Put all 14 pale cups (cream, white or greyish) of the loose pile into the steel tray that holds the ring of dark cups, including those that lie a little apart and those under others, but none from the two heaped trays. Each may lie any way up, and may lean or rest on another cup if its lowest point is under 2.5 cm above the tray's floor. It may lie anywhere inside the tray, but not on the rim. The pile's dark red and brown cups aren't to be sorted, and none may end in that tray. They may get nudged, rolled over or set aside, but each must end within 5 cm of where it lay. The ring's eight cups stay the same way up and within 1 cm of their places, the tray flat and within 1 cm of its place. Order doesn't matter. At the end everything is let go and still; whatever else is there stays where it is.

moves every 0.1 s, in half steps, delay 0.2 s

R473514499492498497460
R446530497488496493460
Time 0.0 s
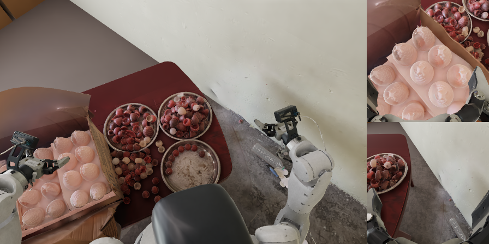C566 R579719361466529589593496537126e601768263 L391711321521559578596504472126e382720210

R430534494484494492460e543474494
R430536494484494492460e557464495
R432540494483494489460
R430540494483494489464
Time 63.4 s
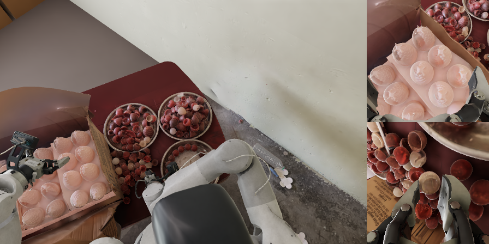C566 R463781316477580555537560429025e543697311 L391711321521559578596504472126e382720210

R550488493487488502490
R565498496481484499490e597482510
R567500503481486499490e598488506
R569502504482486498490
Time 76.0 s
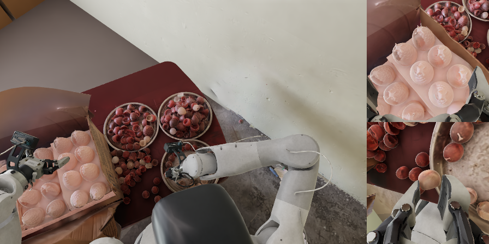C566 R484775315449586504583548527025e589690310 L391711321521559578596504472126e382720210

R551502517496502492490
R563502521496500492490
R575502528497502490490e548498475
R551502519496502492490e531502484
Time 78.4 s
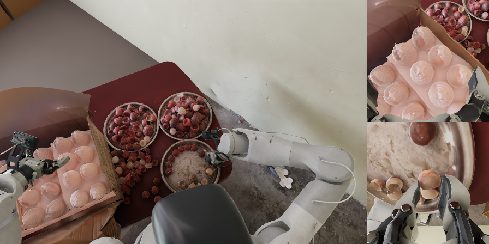C566 R527785329469595495593532519025e609688299 L391711321521559578596504472126e382720210

R503504499
R502504501
R502504501
R502504501
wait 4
R500500500500500500514
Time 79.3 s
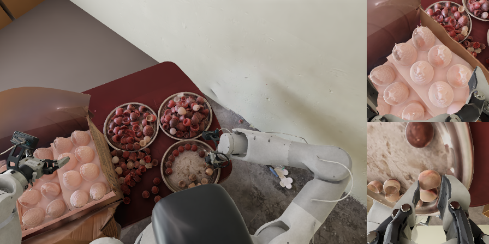C566 R527786330470595495593531519025e608689299 L391711321521559578596504472126e382720210

R500500500500500500510
R500500500500500500509
hold
hold
hold
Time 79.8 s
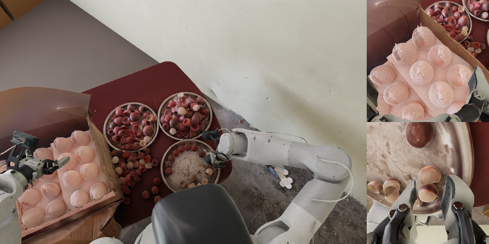C566 R527786330470595495593531519034e608689299 L391711321521559578596504472126e382720210

R482474498503506499500
R465448496505512498500
R438454494509516499500
R426480494511520500500
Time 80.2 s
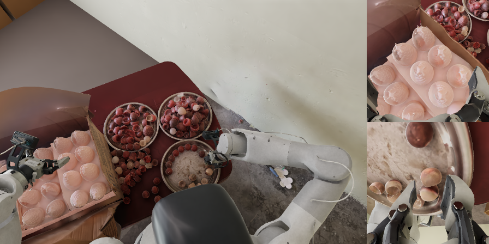C566 R526784329471596497594529515034e607688300 L391711321521559578596504472126e382720210

R425498485506520500500
R423500483506520500500
R423498484509520499500e432502535
R423498483507518498500e420486532
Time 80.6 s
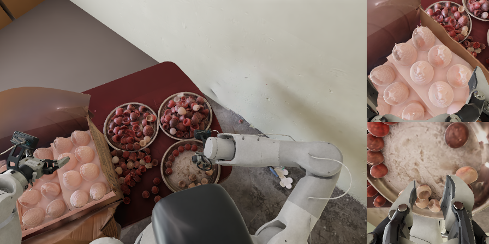C566 R512780329472596508596528501034e600690304 L391711321521559578596504472126e382720210

R429498491510520497500
R426498494510522497500
R425498490509520499500e399470514
R424496491509520499500e392462505
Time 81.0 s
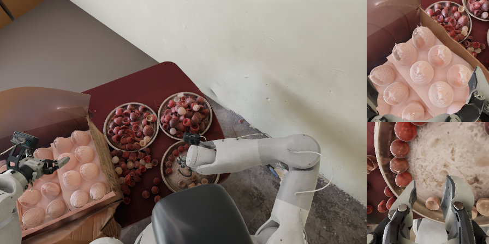C566 R498780327477595518596526487034e585689310 L391711321521559578596504472126e382720210

R432496499512522496500
R431498496510522497500
R426498492510522497500
R426498494510522497500
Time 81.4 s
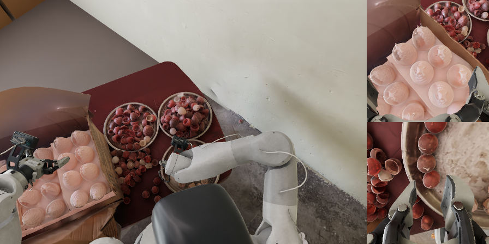C566 R484780326482594528593526473034e565685312 L391711321521559578596504472126e382720210

R431496492509520499500
R453496495504514499500
R462500494504510501500
R465500498504512499500
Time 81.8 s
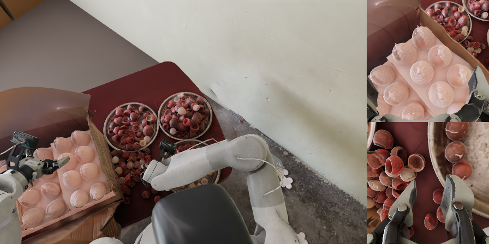C566 R471780324489593536588526461034e547686310 L391711321521559578596504472126e382720210

R466502494503510499500e468534499
R471500498502508501500e480540503
R475502493499506502500
R479500492500506500500
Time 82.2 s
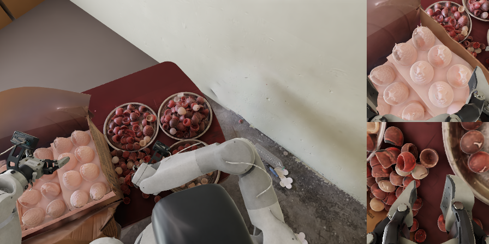C566 R465780325492591540586527456034e540689308 L391711321521559578596504472126e382720210

R484500496
R486500497502504501500e493526502
R486500497e492528504
R484502492497504501500
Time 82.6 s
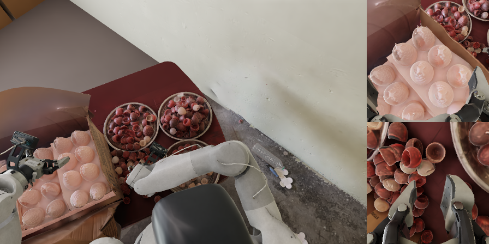C566 R461780324494591542584527453034e536692308 L391711321521559578596504472126e382720210

R488500498
R492500497
R497498497
hold
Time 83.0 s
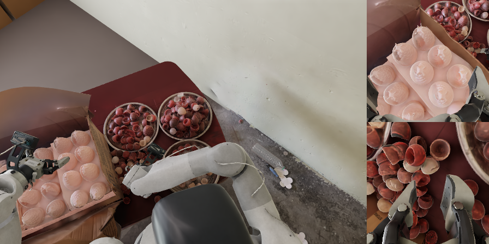C566 R459781324495591542583527451034e535696308 L391711321521559578596504472126e382720210

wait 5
R499516508
R500530513
R502536513
R500528511
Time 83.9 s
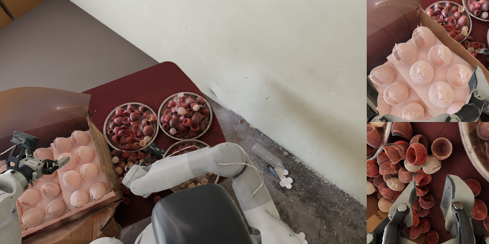C566 R458782324494591542583528451034e535697308 L391711321521559578596504472126e382720210

R501522509e501528504
R502514507e502526505
R501514503
R498512506
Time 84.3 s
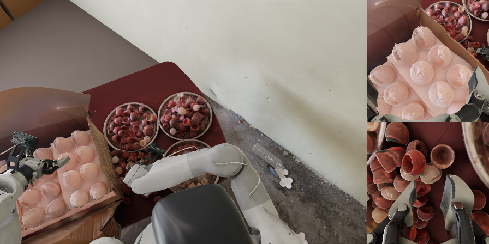C566 R458787326495591542583527451034e534700308 L391711321521559578596504472126e382720210

R500512506
R502514507
R501514504
R501514504
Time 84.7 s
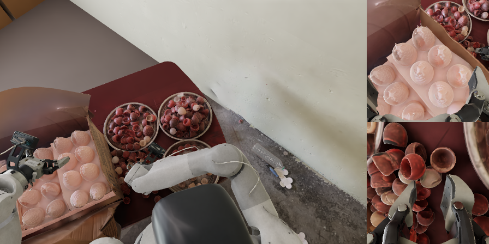C566 R458788327494591542583528451034e534703309 L391711321521559578596504472126e382720210

R500510500e501518503
R500506500e503516503
hold
hold
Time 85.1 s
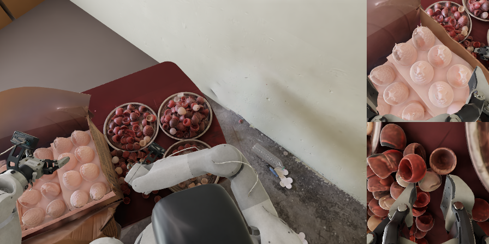C566 R458790328495591542583527451034e534705309 L391711321521559578596504472126e382720210

R503502499500502500466
R503502499500502500466
R500502500500500500474
R500500500500500500474
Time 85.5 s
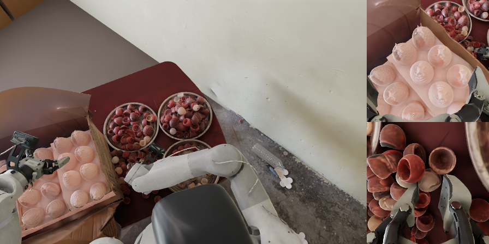C566 R458790328495591542582527451027e535705309 L391711321521559578596504472126e382720210

R500500500500500500474
R502464482
R503426463
R496438475
R496474494
R501496503
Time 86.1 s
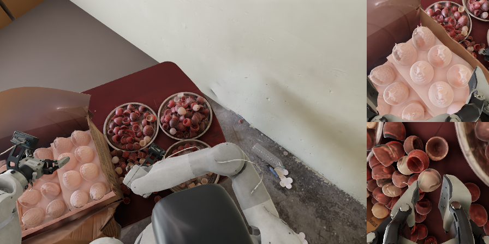C566 R459783324495591541582527450027e535702309 L391711321521559578596504472126e382720210

hold
hold
hold
hold
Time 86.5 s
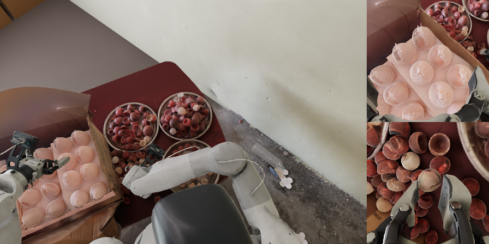C566 R459781323495591541583527451027e536700309 L391711321521559578596504472126e382720210

hold
hold
R523480483497502501490
R547458466495502502490
R560466469492502504490
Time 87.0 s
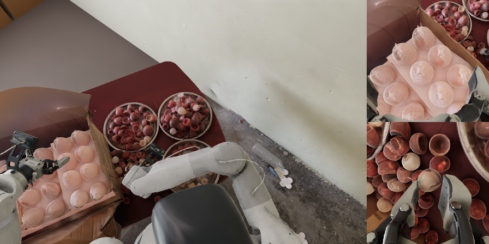C566 R460781323495591541582527450027e537699309 L391711321521559578596504472126e382720210

R567486475492502505490e562460512
R564500481490504503490e557460508
R568500489493504502490
R572500490490504503490
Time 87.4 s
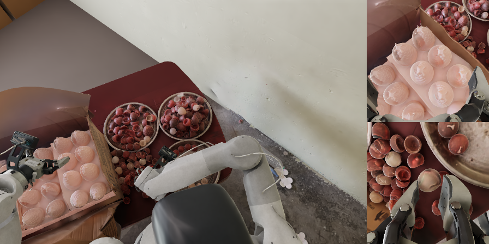C566 R471776317493593536580526446027e548694312 L391711321521559578596504472126e382720210

R568502489490504503490
R566502494490504503490
R571502498489504502490e577486498
R569502504490504503490e577486494
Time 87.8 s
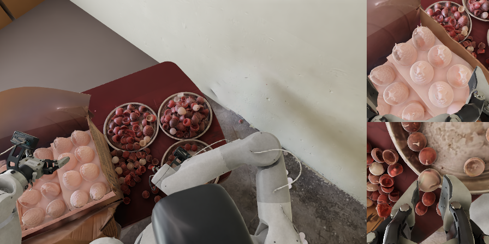C566 R485776315492595530578525442027e561690314 L391711321521559578596504472126e382720210

R570500506490504503490
R572502507490504503490
R567502508490506503490
R566506507490506503490
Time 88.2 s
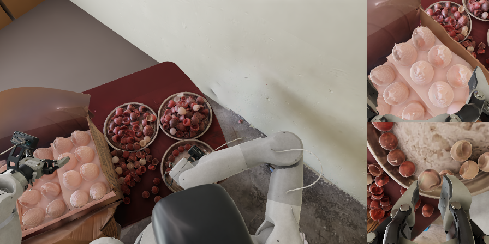C566 R498776316491597523575522438027e577689312 L391711321521559578596504472126e382720210

R567508510490504503490
R561510507490504503490
R539508504493504502490
R516520504
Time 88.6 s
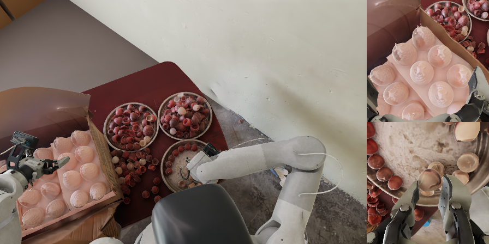C566 R511777317489598517573519434027e592690309 L391711321521559578596504472126e382720210

R505530504497500501490
R506534502e507530505
R505528504
R501522503497502501490
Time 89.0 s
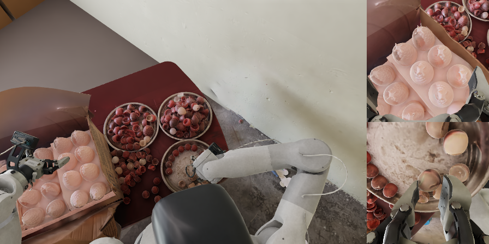C566 R515780318489598515572518433027e596693308 L391711321521559578596504472126e382720210

R501516503
R503516503
R501514503
R502514501498500499490
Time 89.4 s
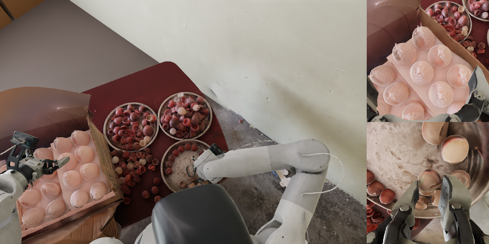C566 R515784319488598514571518432027e597697308 L391711321521559578596504472126e382720210

R501514503
R502512501
R502508501
R500504500
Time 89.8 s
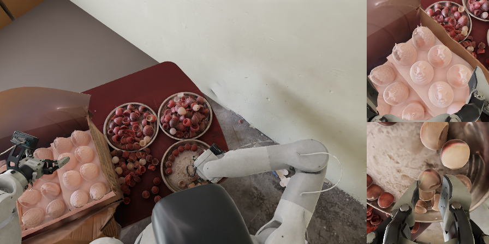C566 R516786319488598514571518432027e597698308 L391711321521559578596504472126e382720210

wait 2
R500502500497500501514
R500502500497500501508
R502502501500502500506
hold
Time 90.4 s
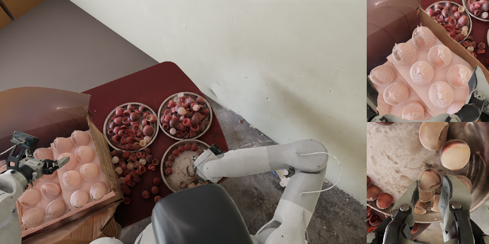C566 R515787319488598513571517432032e597698308 L391711321521559578596504472126e382720210

hold
hold
R500458494497502501500
R500416487494502504500
R467422503497504508500
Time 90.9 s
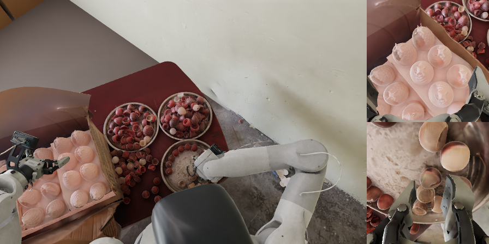C566 R516786318488599512571516431035e597698308 L391711321521559578596504472126e382720210

R439456510497506509500
R433478508495506507500
R431488509493508508500
R426494509493508508500
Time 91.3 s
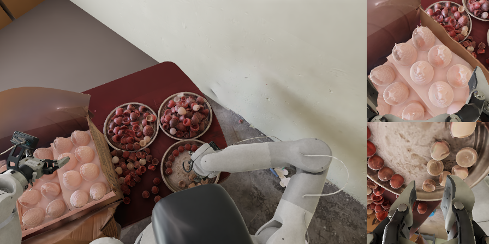C566 R509775317485599508568516428035e594692308 L391711321521559578596504472126e382720210

R426498509493508508500
R424498509491506507500e448526519
R424498509490508509500e449534517
R425498507490508509500
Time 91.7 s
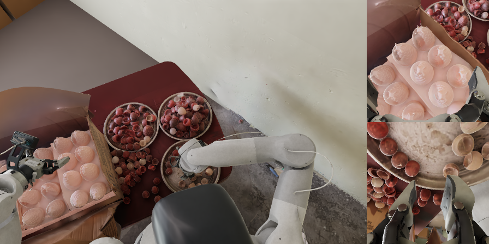C566 R495774319480598503564515424035e583693312 L391711321521559578596504472126e382720210

R425498507491508507500
R423498508493508508500
R427498507493508508500e450544507
R427498507491506507500e451554506
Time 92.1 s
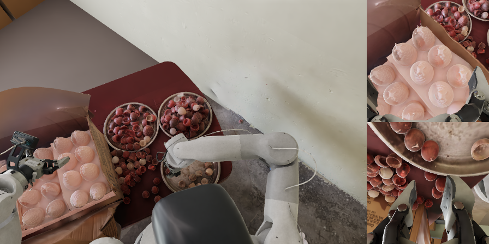C566 R481774320475597498559514420035e573698315 L391711321521559578596504472126e382720210

R421498505490506509500
R425496507490508509500
R427496507490508509500e446546495
R424498509490508509500e443556492
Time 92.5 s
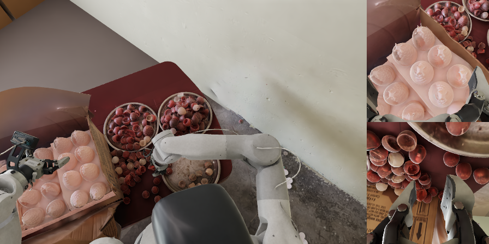C566 R466774321470595494555512417035e562706316 L391711321521559578596504472126e382720210

R425498502488508509500
R426498505491508507500
R429498508491508507500e437538479
R436498506491508507500e442544477
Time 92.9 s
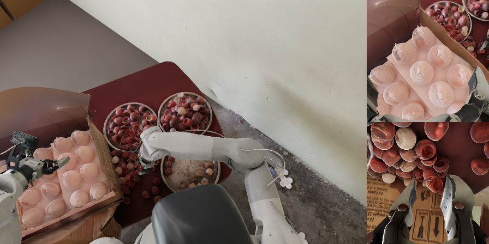C566 R452774322465593489550509414035e551713314 L391711321521559578596504472126e382720210

R454498502492506505500
R463502501494504504500
R466506505496504505500
R470506502496504505500e472524483
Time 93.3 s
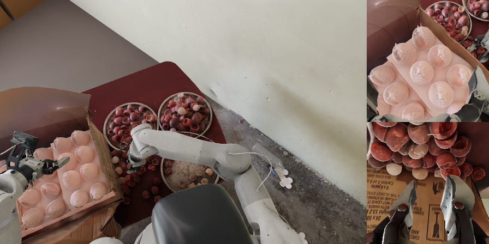C566 R441774323461591486547507412035e541719310 L391711321521559578596504472126e382720210

R476504502e476526485
R478502496495504502500
R483502500
R486502503497502503500
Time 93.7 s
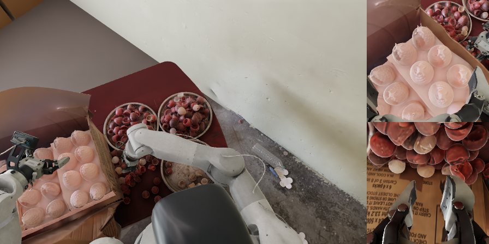C566 R435775324459590486545506411035e536722308 L391711321521559578596504472126e382720210

R487502502
R489502502
R487500502499502502500
R489500500
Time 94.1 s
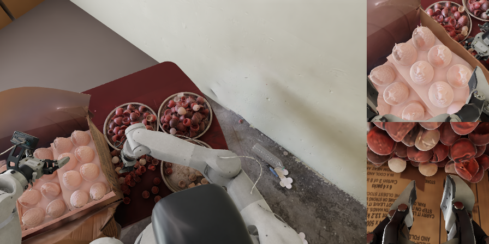C566 R433776324457589484544505410035e533722306 L391711321521559578596504472126e382720210

R496500501e494510493
Re496510494
hold
hold
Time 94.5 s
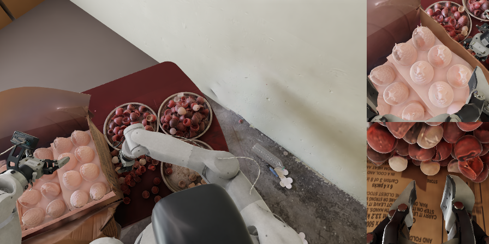C566 R431776324457589485543506410035e531723305 L391711321521559578596504472126e382720210

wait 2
R492514499
R486528497
R486532493
R489528494
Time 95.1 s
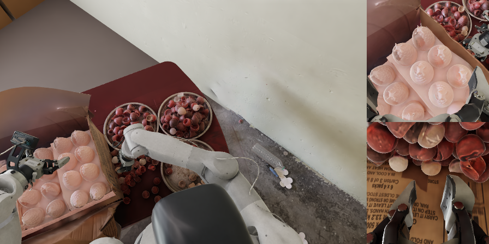C566 R430777324456589485543506410035e530724305 L391711321521559578596504472126e382720210

R491522497
R496514499
R496512499
R496512499
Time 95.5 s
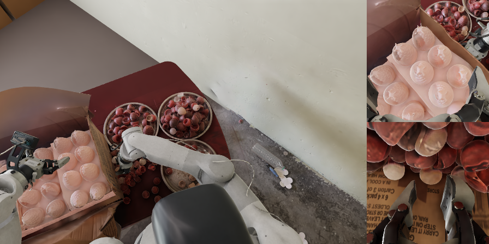C566 R428782323456589485543505410035e528725302 L391711321521559578596504472126e382720210

R495514496
R496514499
R495514496
R496512499
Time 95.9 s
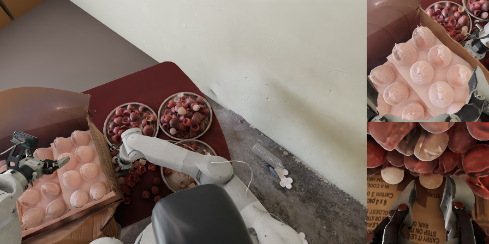C566 R427784323456589485543505410035e527725302 L391711321521559578596504472126e382720210

R497508497
R498508495
R498506495
R499506496
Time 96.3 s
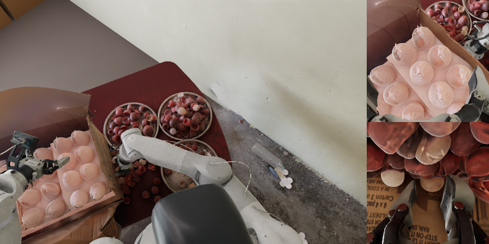C566 R426785323457589485543506410035e526725301 L391711321521559578596504472126e382720210

R499506496
R498506495
R499508496
R499506496
R498506495
R499508496
R499506496
R499506496
R499508496
R499504496498500499466
R501502496498500499466
R520464503498500499474
R537430509498500499474
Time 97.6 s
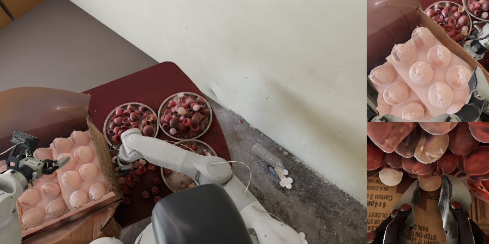C566 R427785323457589484543505410027e526725302 L391711321521559578596504472126e382720210

R523442513501500503475
R503476503
hold
hold
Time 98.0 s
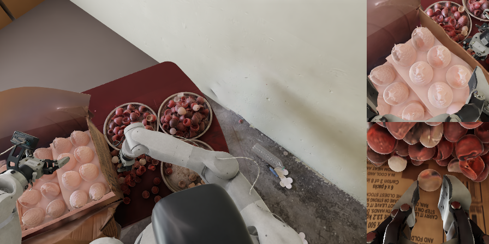C566 R431776324457589484543504410027e531723305 L391711321521559578596504472126e382720210

hold
R527486497502498501490
R553472496503496499490
R554470498
R555480490506494500490
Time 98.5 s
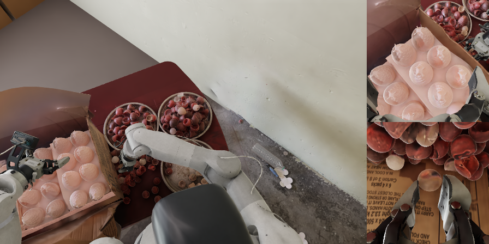C566 R434775323457589484544505410027e535724307 L391711321521559578596504472126e382720210

R564494483507492498490
R568500484507492498490
R567502480507490498490
R571502479508490496490
